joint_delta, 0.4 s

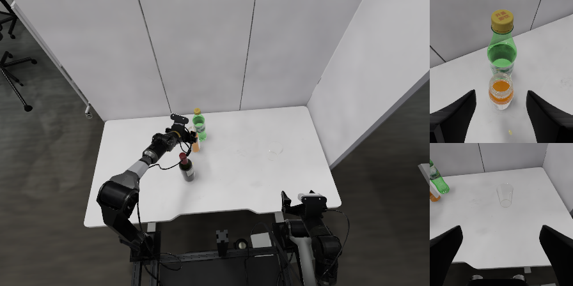R joints -4 1 -29 3 65 0, 103 -303 249, 86 3 -51, -2 -100 -9, 99. L joints -26 98 -72 -1 21 2, 437 104 207, 64 -32 -70, -44 -90 0, 64. Camera -136 -6 1068, 51 -1 -86, -6 -100 -3

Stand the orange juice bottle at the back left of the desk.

L497576459508461492492
